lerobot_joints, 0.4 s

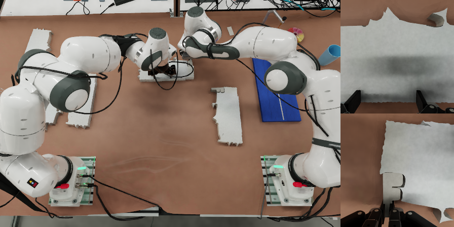R joints 20 65 27 -61 -29 121 -140, 630 -79 17, 0 0 -100, -11 99 0, 10. L joints -35 42 -6 -97 5 137 -46, 506 81 26, 0 0 -100, 1 -100 0, 88. Camera -64 18 1047, 33 2 -94, -1 -100 -2
{"right_j1.pos": 20.0, "right_j2.pos": 65.0, "right_j3.pos": 26.6, "right_j4.pos": -60.8, "right_j5.pos": -29.2, "right_j6.pos": 120.7, "right_j7.pos": -139.6, "right_grip.pos": 11, "left_j1.pos": -34.8, "left_j2.pos": 42.1, "left_j3.pos": -6.2, "left_j4.pos": -96.6, "left_j5.pos": 5.0, "left_j6.pos": 137.3, "left_j7.pos": -45.7, "left_grip.pos": 100}

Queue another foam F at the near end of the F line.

{"right_j1.pos": 18.7, "right_j2.pos": 59.2, "right_j3.pos": 27.8, "right_j4.pos": -63.6, "right_j5.pos": -27.7, "right_j6.pos": 117.4, "right_j7.pos": -139.6, "right_grip.pos": 1, "left_j1.pos": -35.0, "left_j2.pos": 43.0, "left_j3.pos": -6.1, "left_j4.pos": -96.4, "left_j5.pos": 5.1, "left_j6.pos": 137.6, "left_j7.pos": -46.1, "left_grip.pos": 100}
